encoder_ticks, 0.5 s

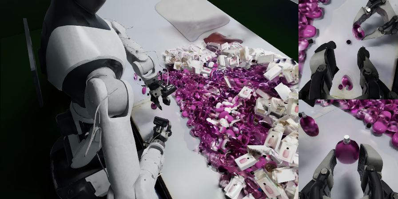R joints 68 21 -128 -102 -57 1 -38, 251 -212 61, 69 69 -24, 71 -71 1, 37. L joints 38 -71 -6 -107 45 5 -47, 271 -149 131, 15 -69 -71, -98 -21 0, 34. Camera -25 -573 919, 25 52 -82, 90 -45 0
2827,2285,593,883,1398,2054,1616,37,2475,1241,1976,831,2563,2109,1518,34

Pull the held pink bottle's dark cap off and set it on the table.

2835,2305,590,902,1385,2043,1617,0,2472,1245,1971,825,2558,2107,1514,35
